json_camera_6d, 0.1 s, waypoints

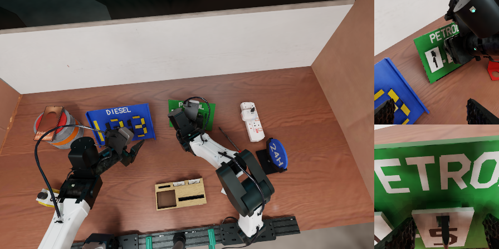R 20 -38 880, 12 -45 89, 99 10 -9, 58. L -178 43 689, 58 -49 65, 77 60 -22, 58. Camera 878, -2 -45 -89
{"right": {"position": [0.020, -0.038, 0.880], "rotation": [0.048, -0.890, -0.454, 0.991, 0.099, -0.089], "gripper": 0.058}, "left": {"position": [-0.178, 0.043, 0.689], "rotation": [0.279, -0.629, -0.726, 0.768, 0.600, -0.224], "gripper": 0.058}}

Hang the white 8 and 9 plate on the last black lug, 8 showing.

{"right": {"position": [0.032, -0.007, 0.836], "rotation": [0.057, -0.883, -0.466, 0.992, 0.102, -0.073], "gripper": 0.058}, "left": {"position": [-0.178, 0.043, 0.690], "rotation": [0.272, -0.627, -0.730, 0.768, 0.599, -0.228], "gripper": 0.058}}
